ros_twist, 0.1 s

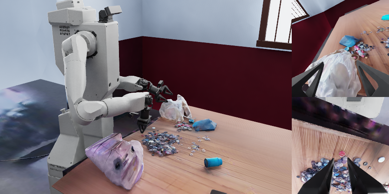R 374 -91 42, -9 -6 -99, -1 100 -6, 38. L 447 244 160, 94 -1 -35, -13 -94 -31, 89. Camera 966 -1655 880, -32 88 -34, 94 34 0

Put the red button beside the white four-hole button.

right_twist: {linear: {x: -0.040, y: 0.014, z: -0.021}, angular: {x: 0.01, y: 0.10, z: 0.08}}
right_gripper: {position: 0.038}
left_twist: {linear: {x: 0.000, y: 0.000, z: 0.000}, angular: {x: 0.00, y: 0.00, z: 0.00}}
left_gripper: {position: 0.089}
